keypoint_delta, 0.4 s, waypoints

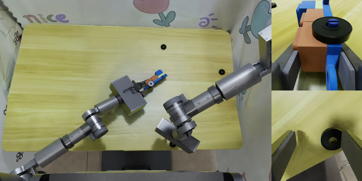R 145 965 114, 0 100 1, 83 1 -56, 42. L 56 972 355, 78 34 53, 57 0 -82, 27. Camera 995, 0 95 32, 100 0 0

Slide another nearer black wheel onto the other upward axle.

R505502489496501499505500496 L500500500493500511508500489
